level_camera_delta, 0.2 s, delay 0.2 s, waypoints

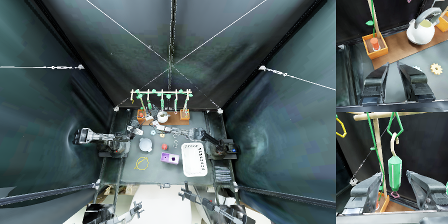R -142 956 525, -41 -1 91, 91 0 41, 55. L -239 1097 404, 31 57 77, 94 -3 -35, 16. Camera 1254, 2 90 44, 100 -2 0

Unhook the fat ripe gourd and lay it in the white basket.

R500500500499500499461 L498506500500500502501
